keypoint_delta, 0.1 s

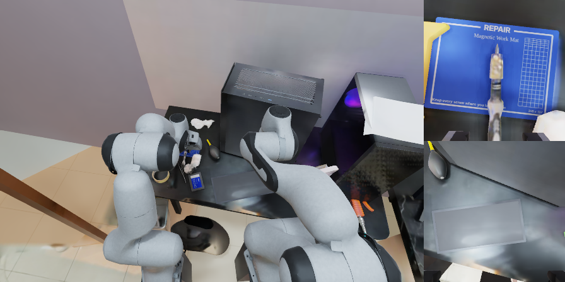R 210 850 504, -2 100 1, 100 2 5, 78. L -161 1094 682, 0 100 0, 100 0 -6, 39. Camera 1159, -1 83 56, 100 1 0

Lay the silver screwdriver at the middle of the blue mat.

L500516500495500500504501499
